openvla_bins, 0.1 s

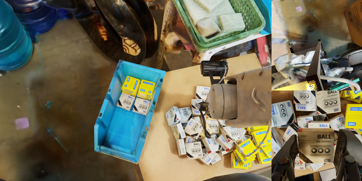R 228 50 925, 6 10 99, 100 -2 -6, 50. L -375 21 572, -1 -23 97, 100 4 2, 121. Camera 1016, 0 -35 -94

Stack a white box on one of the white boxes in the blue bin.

117 123 123 129 130 130 19 128 128 128 128 128 128 255
